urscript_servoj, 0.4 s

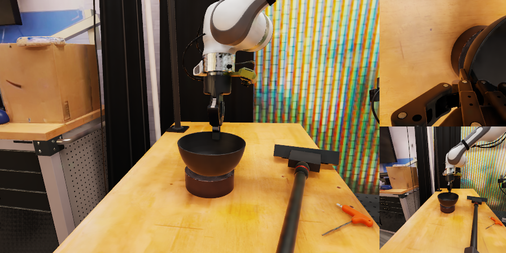R joints 0 6 -14 -122 15 124 -23, 537 -87 113, -1 22 -98, 2 98 22, 6. Camera 431 545 335, 26 -92 -29, -96 -26 -4
servoj([0.0048, 0.0987, -0.2524, -2.1235, 0.2595, 2.1561, -0.4006])
rq_move(239)

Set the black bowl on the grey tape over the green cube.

servoj([0.0067, 0.1265, -0.2503, -2.1118, 0.2587, 2.1801, -0.4107])
rq_move(255)
